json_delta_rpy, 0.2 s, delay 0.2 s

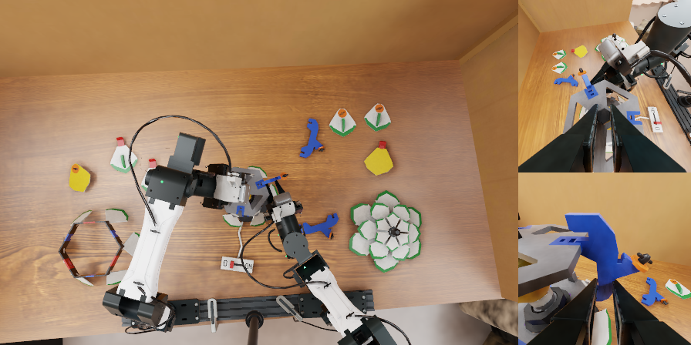R 351 -78 174, 95 28 -15, 29 -96 3, 19. L 335 -2 255, -12 -76 -64, -98 17 -2, 16. Camera 271 -28 1115, 12 -2 -99, -4 -100 1

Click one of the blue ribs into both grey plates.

{"right": {"position": {"x": -1.9, "y": 1.7, "z": 1.0}, "rotation": {"roll": 0.4, "pitch": 0.1, "yaw": 0.6}, "grip": 0.00}, "left": {"position": {"x": 0.8, "y": 1.2, "z": -1.2}, "rotation": {"roll": 0.2, "pitch": -0.1, "yaw": 0.1}, "grip": 0.00}}
